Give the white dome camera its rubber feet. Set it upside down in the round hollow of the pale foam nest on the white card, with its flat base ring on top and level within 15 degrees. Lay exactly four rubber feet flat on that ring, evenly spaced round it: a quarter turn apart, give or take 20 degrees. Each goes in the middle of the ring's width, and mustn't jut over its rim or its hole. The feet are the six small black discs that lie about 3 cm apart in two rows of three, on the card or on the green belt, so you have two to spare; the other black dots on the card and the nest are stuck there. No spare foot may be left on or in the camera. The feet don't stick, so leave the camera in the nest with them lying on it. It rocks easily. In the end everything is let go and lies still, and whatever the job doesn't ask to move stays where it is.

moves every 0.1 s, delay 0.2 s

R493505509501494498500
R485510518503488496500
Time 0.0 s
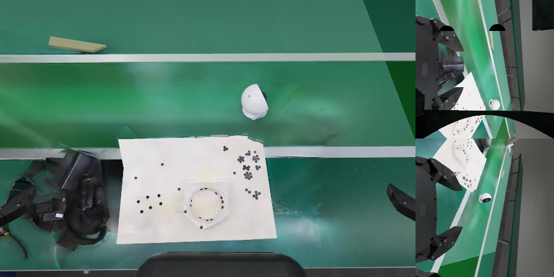C568 R609631282467558574591499542108e596645184 L392635280532560573592500460108e401637171

R478515525504483495500
R475517528504482494500e506495496
R471520532505478493500e515489496
R470524532504475491500
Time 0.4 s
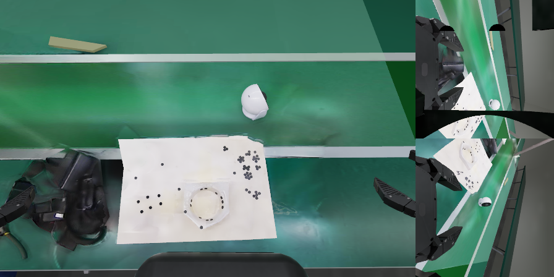C568 R604634287460558571584491554108e595646185 L392635280532560573592500460108e401637171

R469524533504475490500
R470521534504475488500
R472518531505475487500e533484525
R475516529505476486500e533481528
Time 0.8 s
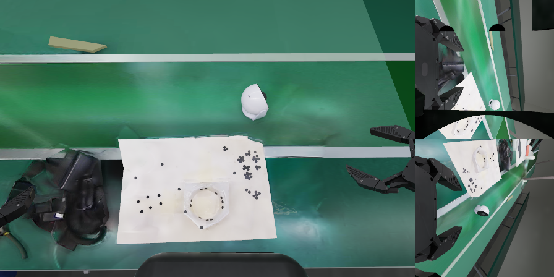C568 R590642302444559558555474579108e603642189 L392635280532560573592500460108e401637171

R477516525505477484500
R478513524506478482500
R479511523505478482500
R480510523505478482500
